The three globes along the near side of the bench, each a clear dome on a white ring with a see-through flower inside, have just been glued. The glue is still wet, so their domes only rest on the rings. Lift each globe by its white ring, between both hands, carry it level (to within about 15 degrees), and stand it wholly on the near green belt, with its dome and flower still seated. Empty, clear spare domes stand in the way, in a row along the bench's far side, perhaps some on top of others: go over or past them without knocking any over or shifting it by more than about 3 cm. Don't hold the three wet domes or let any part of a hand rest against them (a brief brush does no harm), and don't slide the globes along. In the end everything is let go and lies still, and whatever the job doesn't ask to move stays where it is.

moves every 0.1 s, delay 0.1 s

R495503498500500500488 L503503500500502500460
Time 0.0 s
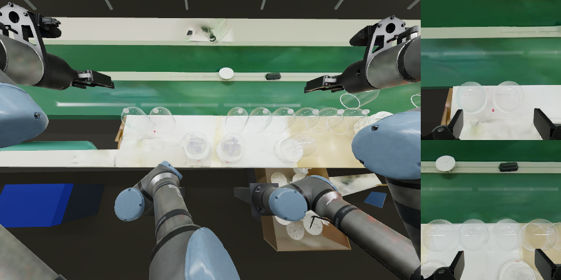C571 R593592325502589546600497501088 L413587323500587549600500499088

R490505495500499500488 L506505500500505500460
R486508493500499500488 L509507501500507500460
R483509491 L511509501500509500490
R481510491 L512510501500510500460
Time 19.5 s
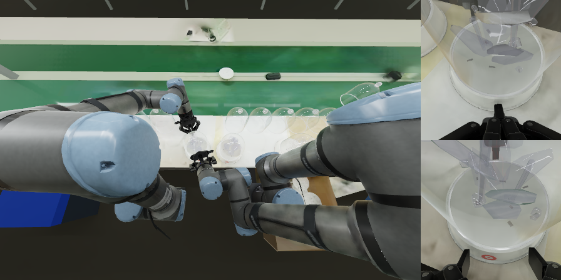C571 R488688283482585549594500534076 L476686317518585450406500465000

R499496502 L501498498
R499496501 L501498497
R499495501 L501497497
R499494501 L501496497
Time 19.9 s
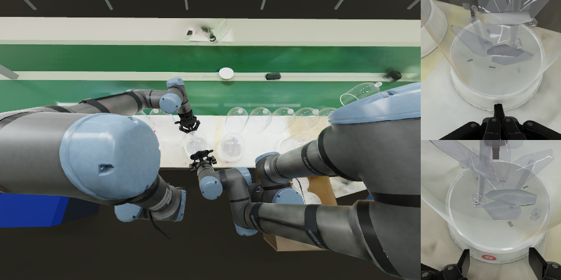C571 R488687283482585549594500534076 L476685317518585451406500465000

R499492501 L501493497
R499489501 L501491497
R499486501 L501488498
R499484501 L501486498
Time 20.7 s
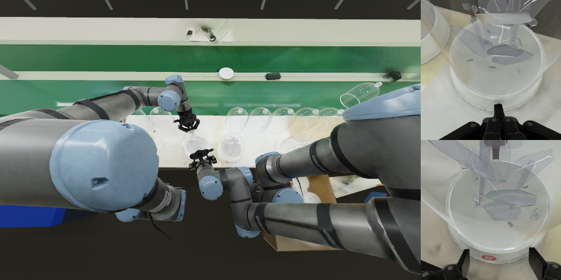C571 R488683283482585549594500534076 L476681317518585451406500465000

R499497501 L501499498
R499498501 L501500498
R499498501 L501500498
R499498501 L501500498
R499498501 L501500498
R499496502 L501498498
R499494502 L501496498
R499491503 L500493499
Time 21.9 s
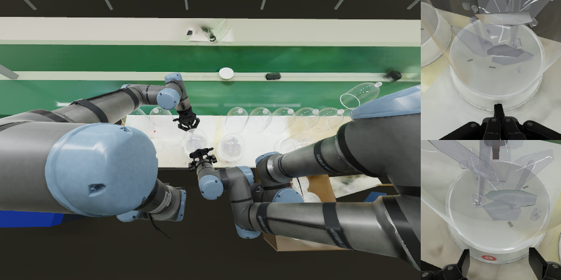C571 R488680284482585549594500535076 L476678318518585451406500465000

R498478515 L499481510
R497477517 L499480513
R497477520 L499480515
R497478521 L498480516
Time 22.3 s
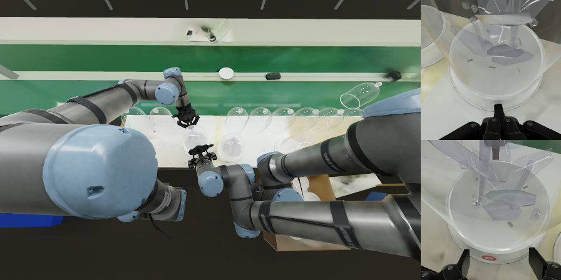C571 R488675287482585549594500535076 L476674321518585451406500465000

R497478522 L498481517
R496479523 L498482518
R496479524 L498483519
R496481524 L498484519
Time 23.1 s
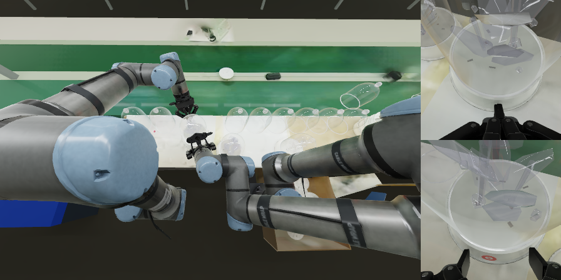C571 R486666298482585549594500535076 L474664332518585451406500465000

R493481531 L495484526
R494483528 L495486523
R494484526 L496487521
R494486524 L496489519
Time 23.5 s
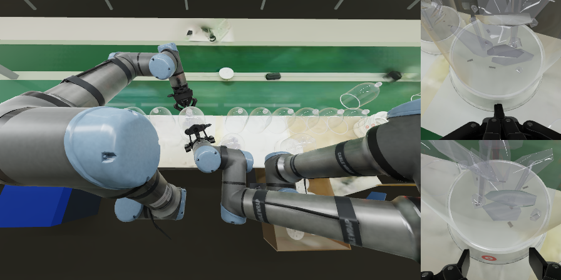C571 R485662305482585549594500535076 L473660339518585451406500465000

R494486524 L495489519
R494487523 L495490518
R494487523 L495490518
R494487524501499500500 L494491518
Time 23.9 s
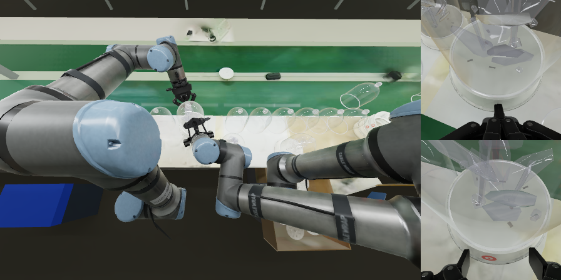C571 R484659310482585549594500535076 L472657344518585451406500465000

R494488524 L494491518498499500500
R494488524501498500500 L493491519
R494488524 L493492518498498500500
R493489524501498501500 L493492518
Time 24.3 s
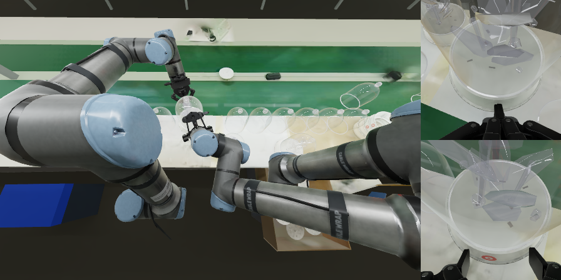C571 R483657315482585549593499536076 L470655349519585451407500465000

R493489524 L493492518499497500500
R493489525501498501500 L492493519499497500500
R493489525501497501500 L492493519499497500500
R493489525501497501500 L492493519499497500500
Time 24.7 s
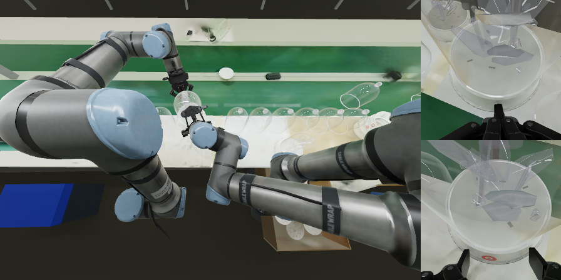C571 R481655321481585549593499538076 L468653354519585452407500462000

R493490525501497501500 L491494519499496500500
R493490525500497501500 L491494519499496499500
R493490525500497501500 L491494518499496499500
R492490525500496501500 L490494518498496499500
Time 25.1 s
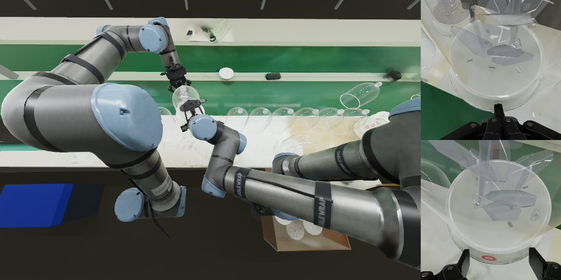C571 R480653326479585548592500540076 L466651359521586453408500460000

R492491525501496501500 L490495518498496500500
R492491525501496501500 L490495518498496500500
R492492525501496501500 L490495518498495500500
R492492525501495501500 L489496518499495500500
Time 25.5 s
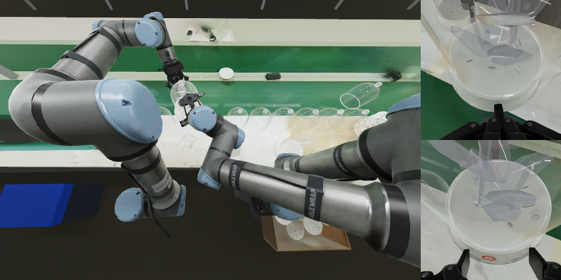C571 R479651332477585547590500544076 L463649364523585453410500457000

R491492525501495501500 L489496518499495500500
R491492525501495501500 L488497518499495500500
R491493525501495501500 L488497518499495499500
R491493525501495501500 L488497517499494499500
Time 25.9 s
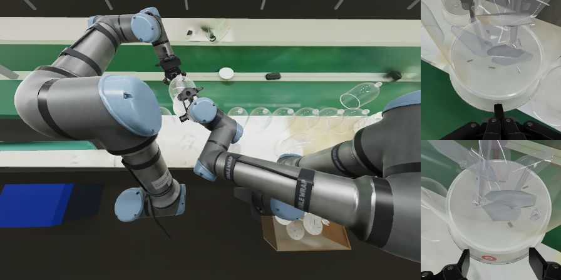C571 R477650337475585546588500547076 L460648369524585454412500453000

R490494525501494501500 L487498517499494499500
R490494525500494501500 L487498517499494499500
R490494524500494501500 L487499517498494500500
R492495519500496501500 L490499513498495500500
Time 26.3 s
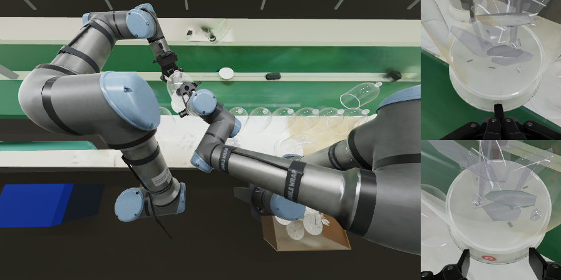C571 R475649343473585545586500552076 L457647373527585456414500449000

R492495518501496501500 L491500511498495500500
R492496517501496501500 L491500510499496500500
R492497517501496501500 L491501510499496500500
R492497517501496501500 L491501510499496499500
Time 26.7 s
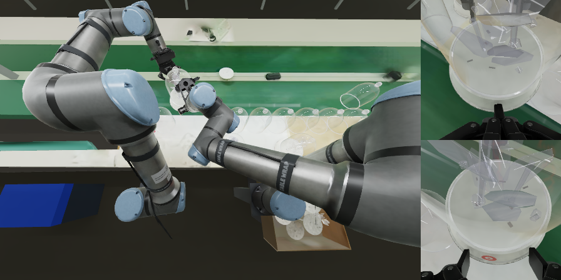C571 R473649347471585544584500555076 L454647377528585456416500445000

R493497516501496501500 L492501510499496499500
R493497515501496501500 L492501509499496499500
R494497513501497501500 L494501507499497499500
R494497512501497500500 L494501506499497500500
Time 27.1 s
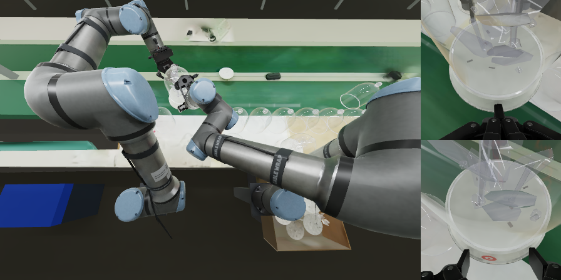C571 R472649350470585543582500558076 L452647379530585457418500443000

R494497511 L495501505499497500500
R494497510500497501500 L495502505499497500500
R495497509 L496502504499497500500
R495498509 L496502503
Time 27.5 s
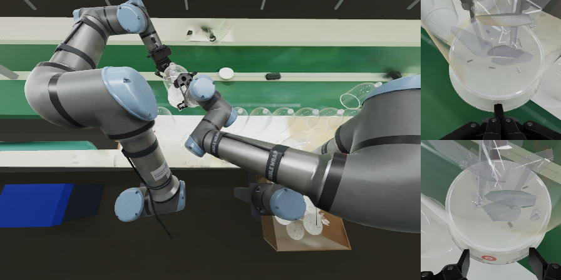C571 R471649352469585542580500560076 L450647381531585458420500441000

R495498508501498501500 L497502503
R495498508 L497502503499498499500
R496497507 L498502503
R496497507501498501500 L498502502
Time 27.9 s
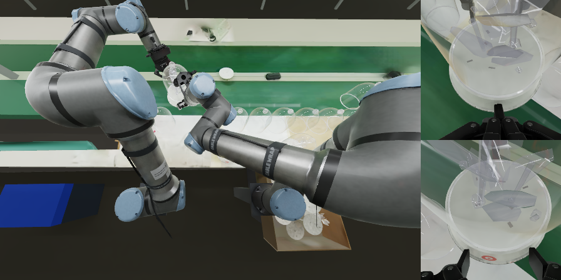C571 R471649354468585542579500561076 L449647382532585459421500439000

R496497506 L498502502
R496497506 L498502501498498500500
R496497506 L498502501
R496498505 L498502501
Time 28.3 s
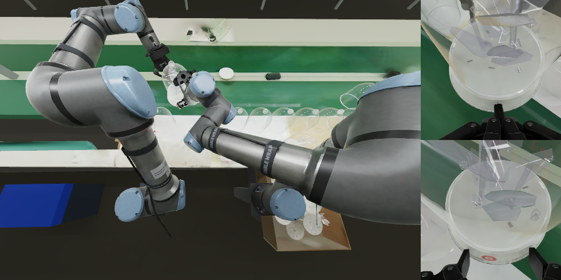C571 R470649355468585541579500562076 L448647383532585459421500438000

R496498505501499501500 L499502501
R496498505 L499502501
R496498506501499501500 L498502501499499499500
R496497506500498500500 L498501501
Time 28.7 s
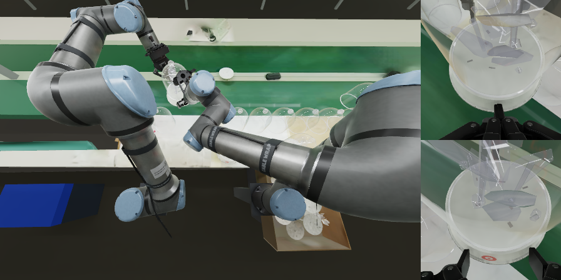C571 R470649356467585541578500562076 L448647383532585459422500438000

R496497506 L498501501
R497497505 L499501501499499499500
R497498504
R498498503 L501502499
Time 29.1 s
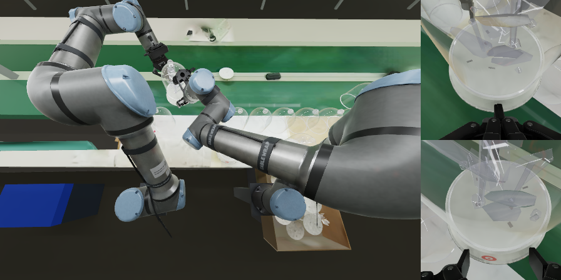C571 R469649357467585540577500563076 L447647384533585459422500437000

R498498502 L501502499
R498498502 L502502498
R498498501 L502502498
R498498501 L502502498
R498498501 L502502498
R498498501 L502502498
R495499507501498501500 L497503502499498500500
R492500512501496501500 L493504506499496500500
R490501517501495501500 L489505510499494500500
R488501520501494501500 L486506512499493500500
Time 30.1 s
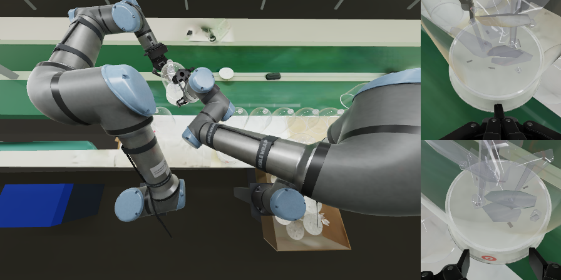C571 R469649358466586539576500565076 L445647385534585460424500435000

R487502521501493501500 L485507513499492499500
R486502522501492501500 L483507513499492499500
R486502522501492501500 L483508513499492499500
R485502522501492501500 L483508513499492500500
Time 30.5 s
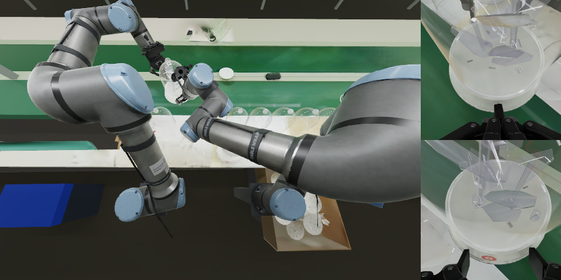C571 R466651363464586537572500570076 L441648388537585462428500430000

R485503521501492501500 L483509513499492500500
R485504521501492501500 L482509512499492500500
R484505521500492501500 L482510512499492499500
R484505520500492501500 L482510512500492499500
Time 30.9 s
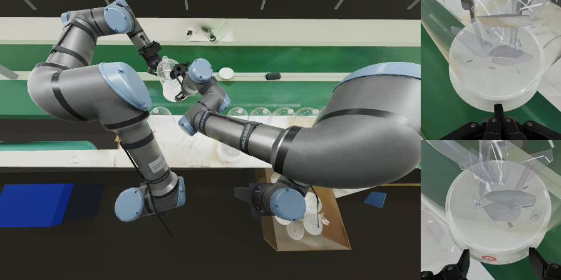C571 R463652368462585535567500574076 L437650391539585465433500426000

R484506520500492501500 L482511511500492499500
R484508519500492501500 L482512510500492499500
R484509518501492501500 L482513510499492500500
R484509517501492501500 L483513509499492500500
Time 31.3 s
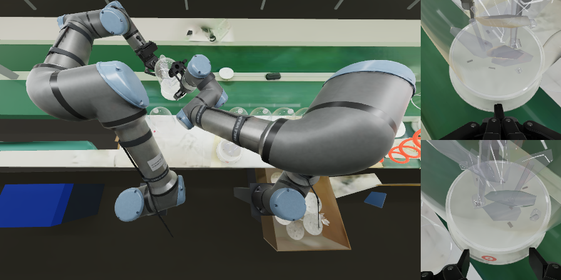C571 R460654372459585532562500578076 L432652394541585468438500421000

R484510516501492501500 L483515508499492500500
R483510516501492501500 L483515508499493500500
R483511515500492501500 L482516507499493499500
R483512515500493501500 L482516507499493499500
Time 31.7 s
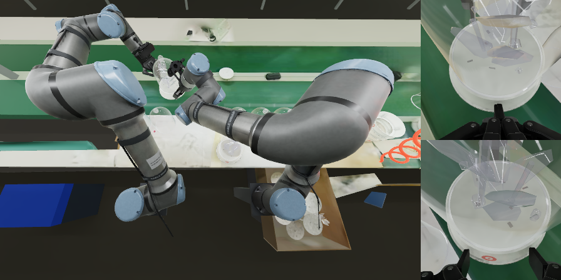C571 R457657376457585530557500582076 L427655396543585470443500418000

R483513514500493501500 L483517506499493499500
R483514513500493501500 L484518506500493499500
R484515512500493501500 L484519505500493499500
R484515512500493501500 L484519505500494500500
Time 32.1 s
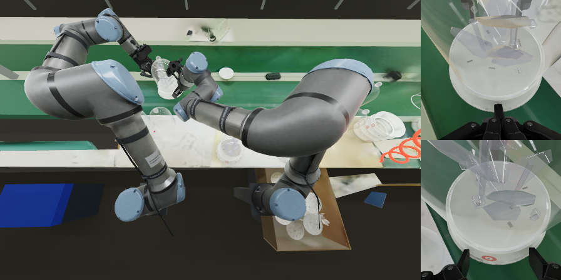C571 R453660380455585527552500585076 L423659398545585473448500415000

R484515511500494501500 L485519504499494500500
R484516510500494501500 L485520504499495500500
R484517509501495500500 L486521503499495499500
R484517508501495500500 L486521503499495499500
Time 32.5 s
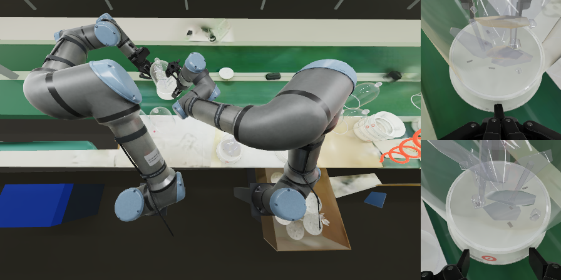C571 R450664382454585525548501588076 L419663399546585475452500412000

R485518508501495500500 L487522503499495499500
R485518507500496501500 L487522503500496499500
R485519506500496501500 L488523502500496500500
R486519505500497501500 L488523502500497500500
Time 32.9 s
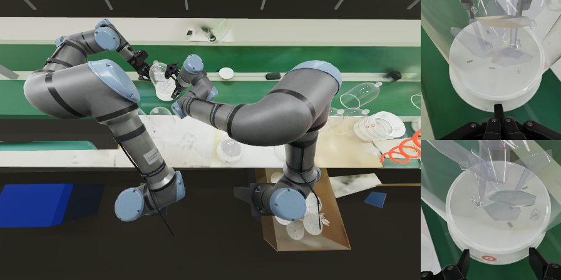C571 R447669384453585523545500589076 L415667400547585477456500410000

R486520504 L490524502
R487520504 L491525502
R488520503 L492525501
R488520502500498501500 L492524501499499499500
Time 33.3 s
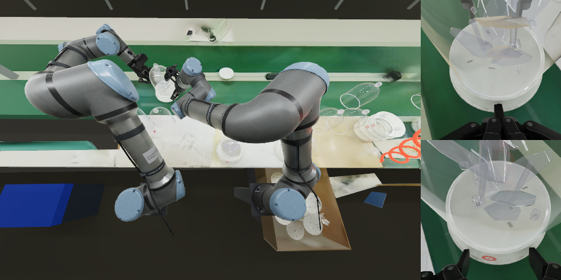C571 R445674385453585522543500590076 L413672401547585478457500410000

R490516501 L494520500
R491515501 L495519500
R493514500 L497518500
R493513500 L498518500
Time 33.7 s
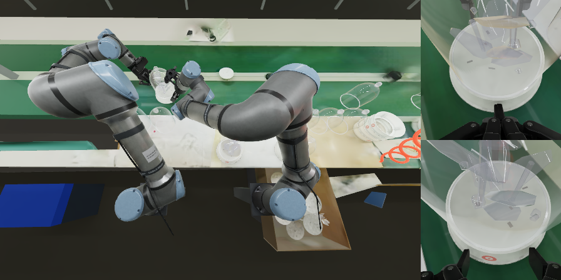C571 R443679386452585522542501591076 L411677401548585478458500409000

R494513500 L499518500
R494512500 L499517499
R494511499 L499516499
R494510499 L499514499
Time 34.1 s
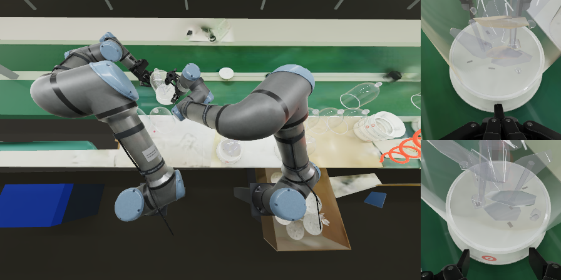C571 R443682386452585522542501591076 L411680401548585478458500409000

R495508499 L499513499
R495506499 L500511499
R495506499 L500511499
R496505499 L501510499
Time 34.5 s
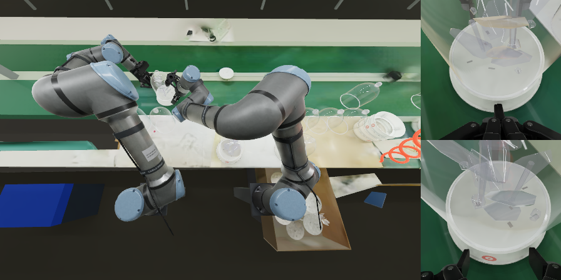C571 R442684386452585522542501591076 L410682401548585478458500409000

R496505499 L501510499
R496505499 L501509499
R496504499 L501509499
R496504499 L501509499
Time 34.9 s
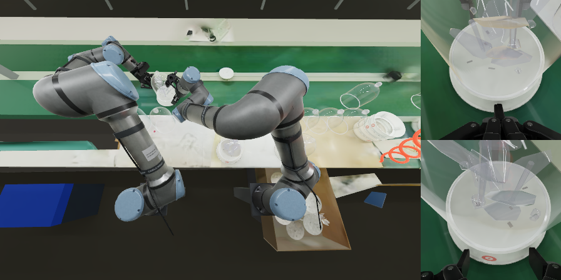C571 R442686386452585522542501591076 L410684401548585478458500409000

R496504499 L501508499
R497503499 L501508499
R497503499 L501507499
R497503499 L501507499
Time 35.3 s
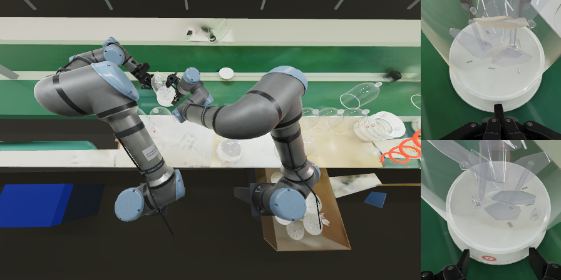C571 R442687386452585522542501591076 L410685401548585478458500409000

R497503498 L501507499
R497503498 L501506499
R498503498 L500506499
R498503498 L500506499
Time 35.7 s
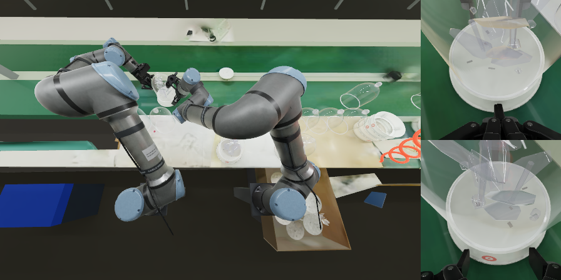C571 R442687386452585522542501591076 L410686401548585478458500409000

R498504498 L500506499
R498504498 L499506500
R498504498 L499506500
R498503498 L499506500
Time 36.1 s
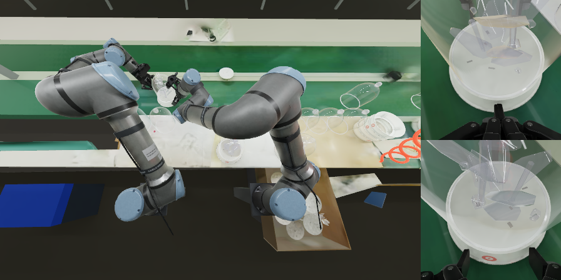C571 R442688386452585522542501591076 L410686401548585478458500409000

R498502498 L500505500
R498502498 L500504500
R498502498 L500504499
R498502498 L500504499
R498502498 L500504499
R498502498 L500504500
R501502497 L497503501
R505502496 L495503502
R509502494 L491503503
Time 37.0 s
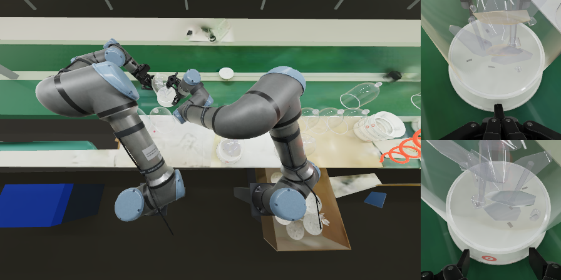C571 R442688386452585522542500591076 L410687401548585477458500409000

R512501492 L489502505
R510496494 L489499505
R507494496 L491497504
R504489497 L494492502
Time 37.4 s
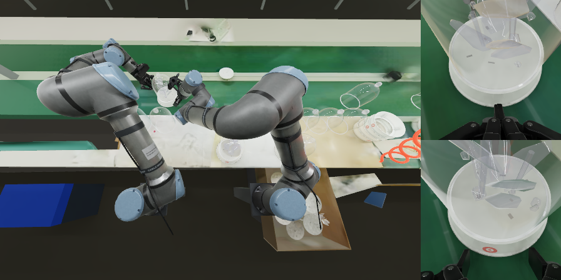C571 R445688385452585522542501591076 L408687402548585477458500409000

R502485498 L496488501
R501477499 L497480501
R500471499 L497472501
R500461499 L498461501
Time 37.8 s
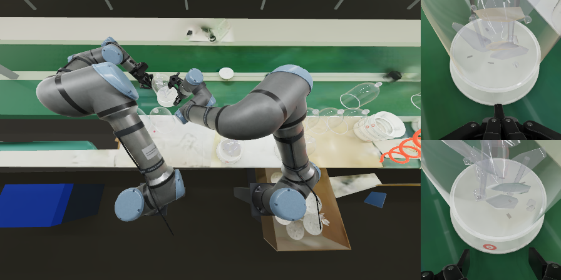C571 R445685384452585522542501591076 L408684402549584477458499409000

R500452499 L498453501
R501441497 L500442499
R503432496 L501433497
R506426493 L504426494
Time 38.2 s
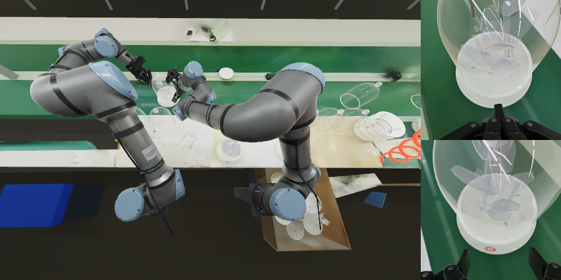C571 R446673384452585522542501591076 L408672402549584477458499409000

R509422491 L507422491
R514421488 L511421486
R518421485 L515421483
R524423480 L520424477501499501500
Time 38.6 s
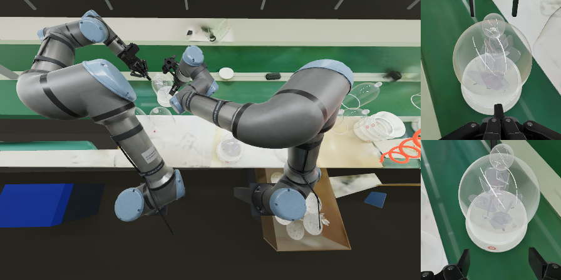C571 R448655382452585522542501591076 L410653399548584477458499409000

R528426477501499500500 L524427473
R531436474500498500500 L526436469501497501500
R533444472500497500500 L528444467500497500500
R529457475500496500500 L524457471500496500500
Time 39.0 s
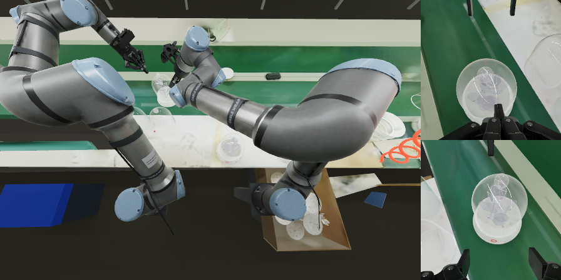C571 R455637377452585522541500591076 L416636392548585478459500409000

R525468479500496500500 L521468475500497500500
R521477482500497500500 L517477479500497500500
R519482484500497500500 L515482482
R517485485 L514485483500497500500
